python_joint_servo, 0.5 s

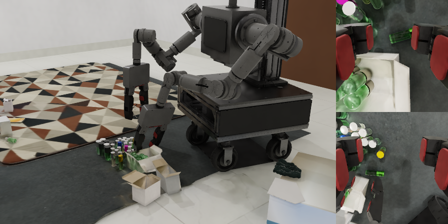R joints 144 -89 46 84 40 -118 -71, 425 -278 199, 4 1 -100, -83 -56 -4, 106. L joints -115 -115 160 -56 -11 66 5, 431 -99 67, 18 -33 -93, -97 -20 -12, 78. Camera 941 1679 947, -32 -88 -34, -94 34 0
right.servo_j([2.517, -1.551, 0.796, 1.463, 0.705, -2.063, -1.247])
right.gripper.move(0.106)
left.servo_j([-2.002, -2.013, 2.792, -0.979, -0.189, 1.156, 0.086])
left.gripper.move(0.078)

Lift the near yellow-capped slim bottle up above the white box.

right.servo_j([2.470, -1.588, 0.676, 1.520, 0.657, -2.043, -1.295])
left.servo_j([-2.007, -2.011, 2.820, -0.974, -0.186, 1.145, 0.058])
left.gripper.move(0.061)
